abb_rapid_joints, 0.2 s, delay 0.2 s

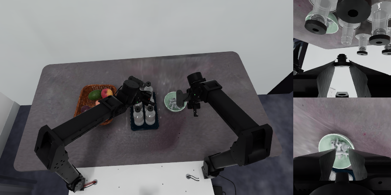R joints 10 83 67 -53 7 -75, 326 -270 147, 32 -1 -95, -94 8 -32, 24. L joints -43 99 77 -13 1 -8, 357 -51 204, 55 -60 -58, 65 74 -15, 28. Camera -93 -15 920, 51 -3 -86, -9 -100 -1
T_ROB_R: MoveAbsJ [10.3,83.1,66.6,-52.8,6.6,-74.8], vmax, fine, tool0;
T_ROB_R: g_MoveTo 24.2;
T_ROB_L: MoveAbsJ [-43.0,98.9,76.6,-12.7,1.4,-8.4], vmax, fine, tool0;
T_ROB_L: g_MoveTo 27.9;

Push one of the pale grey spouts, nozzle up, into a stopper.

T_ROB_R: MoveAbsJ [7.4,89.8,73.7,-59.6,8.3,-81.2], vmax, fine, tool0;
T_ROB_R: g_MoveTo 25.0;
T_ROB_L: MoveAbsJ [-43.5,102.0,80.6,-16.0,-0.8,-1.4], vmax, fine, tool0;
T_ROB_L: g_MoveTo 0.0;
